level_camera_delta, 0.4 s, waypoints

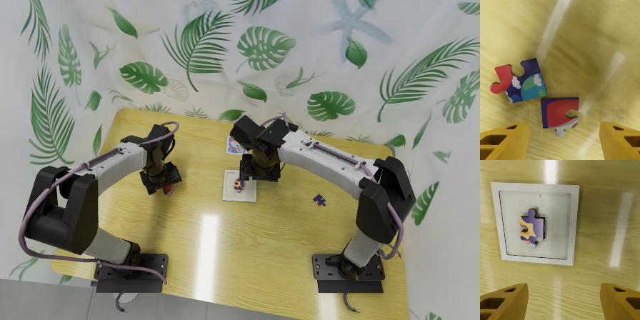R 57 731 330, -9 99 8, 100 9 0, 49. L -228 813 336, 2 100 3, 91 -3 42, 49. Camera 844, 1 88 47, 100 -1 0

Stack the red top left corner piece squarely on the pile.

R631514479498450489501 L500519491495501501501
